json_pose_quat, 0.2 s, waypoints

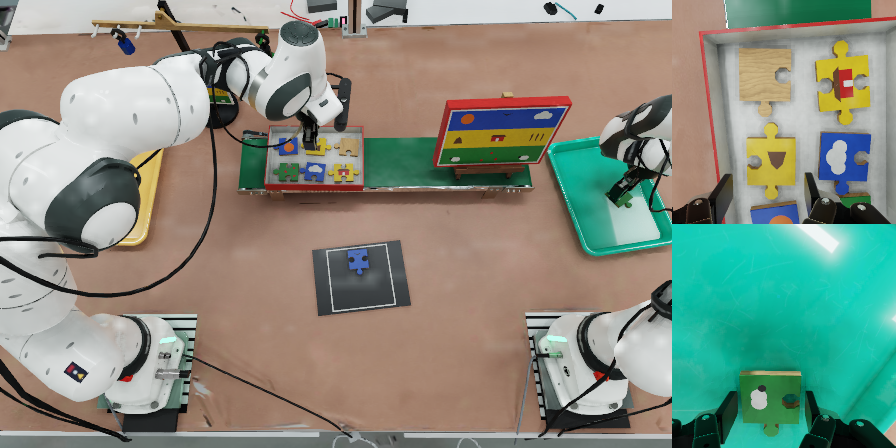R 388 -719 20, -17 -11 -98, 55 -83 0, 60. L 513 111 135, 0 0 -100, -100 10 0, 62. Camera -39 29 1042, 32 3 -95, -1 -100 -3
{"right": {"position": [0.388, -0.719, 0.020], "rotation": [0.028, 0.952, 0.288, -0.098], "gripper": 0.060}, "left": {"position": [0.513, 0.111, 0.135], "rotation": [0.001, -0.672, 0.741, 0.001], "gripper": 0.062}}

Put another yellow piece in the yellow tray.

{"right": {"position": [0.386, -0.718, 0.020], "rotation": [0.027, 0.952, 0.288, -0.099], "gripper": 0.061}, "left": {"rotation": [0.002, -0.673, 0.740, 0.001], "gripper": 0.061}}
